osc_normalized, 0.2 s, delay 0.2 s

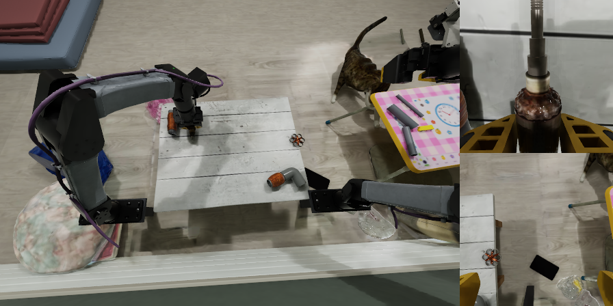R 275 -444 309, 48 -1 -88, -1 -100 1, 93. L 311 136 32, 1 2 -100, 8 -100 -2, 29. Camera -24 14 615, 34 -4 -94, -5 -100 2

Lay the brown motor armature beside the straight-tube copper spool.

[0.000, 0.000, 0.000, 0.000, 0.000, 0.000, -1.00, 0.000, 0.000, -0.045, 0.005, -0.003, 0.002, 1.00]
